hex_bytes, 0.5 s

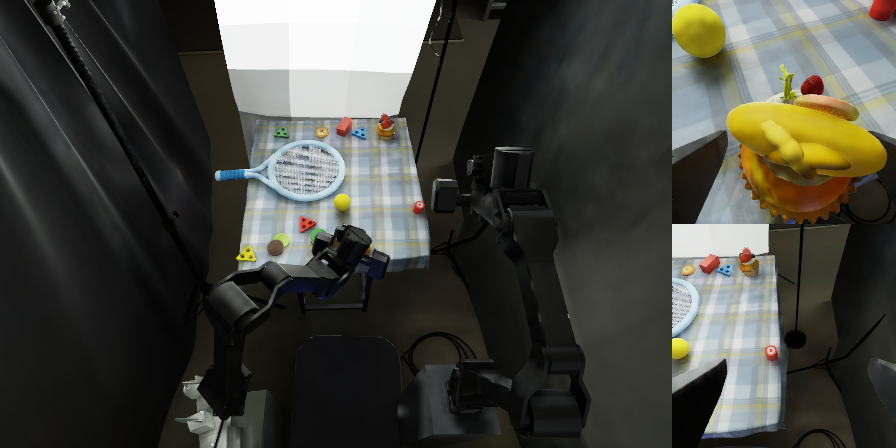R 272 644 486, -1 65 76, 100 3 -1, 86. L 53 895 494, 29 63 72, 93 0 -38, 86. Camera 927, 0 85 53, 100 0 0

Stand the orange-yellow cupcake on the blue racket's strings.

8008008008008008000007FC7FF80280C7FF7FE75D
